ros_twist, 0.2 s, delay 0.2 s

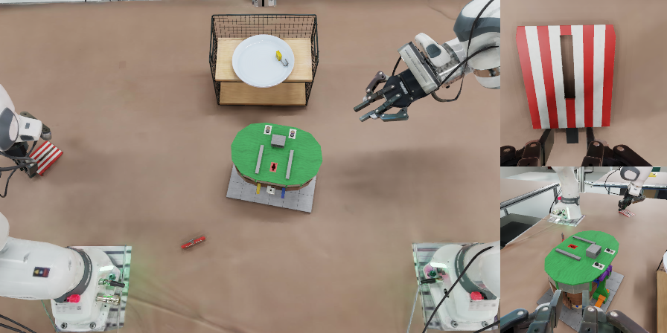R 364 -229 280, -27 82 -50, 95 32 1, 23. L 316 769 19, -31 21 -93, -58 -81 1, 35. Camera -41 28 1065, 32 2 -95, -1 -100 -3

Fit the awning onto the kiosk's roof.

right_twist: {linear: {x: 0.000, y: 0.000, z: 0.000}, angular: {x: 0.00, y: 0.00, z: 0.00}}
right_gripper: {position: 0.024}
left_twist: {linear: {x: 0.000, y: 0.000, z: 0.000}, angular: {x: 0.00, y: 0.00, z: 0.00}}
left_gripper: {position: 0.035}
